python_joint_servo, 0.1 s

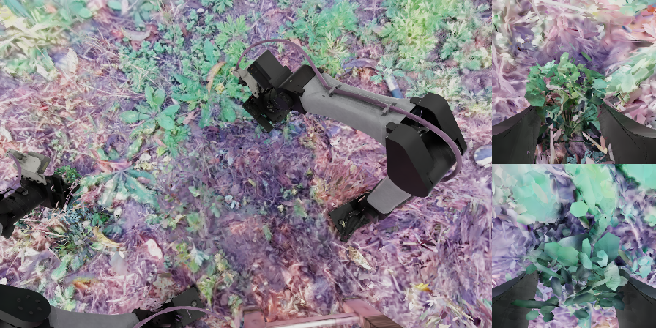R joints 18 106 71 -36 -1 -2, 352 -192 207, 30 12 -95, 35 -94 -1, 70. L joints 23 124 85 -32 40 61, 449 409 200, 48 -50 -72, -71 -71 1, 56. Camera 145 -12 940, 16 -7 -99, -46 -89 -1
right.servo_j([0.320, 1.848, 1.237, -0.637, -0.017, -0.032])
right.gripper.move(0.070)
left.servo_j([0.401, 2.168, 1.478, -0.554, 0.702, 1.067])
left.gripper.move(0.056)

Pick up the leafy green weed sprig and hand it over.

right.servo_j([0.320, 1.848, 1.237, -0.637, -0.016, -0.033])
right.gripper.move(0.029)
left.servo_j([0.399, 2.170, 1.481, -0.553, 0.700, 1.064])
left.gripper.move(0.087)
